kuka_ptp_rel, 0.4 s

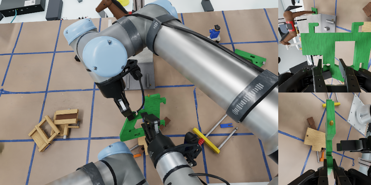R joints 126 -63 73 -68 -90 101, 349 39 212, -44 -31 -84, -78 -33 53, 13. L joints -150 -101 -121 -37 148 26, 329 -11 214, 78 34 -53, -57 2 -82, 39. Camera 175 -20 791, 40 4 -91, -2 -100 -5

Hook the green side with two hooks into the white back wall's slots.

R: PTP_REL {A1 0.00, A2 0.00, A3 0.00, A4 0.05, A5 0.00, A6 0.00}
R: GRIP(0.0)
L: PTP_REL {A1 -0.92, A2 0.57, A3 0.69, A4 -2.73, A5 0.15, A6 -1.73}
L: GRIP(39.4)
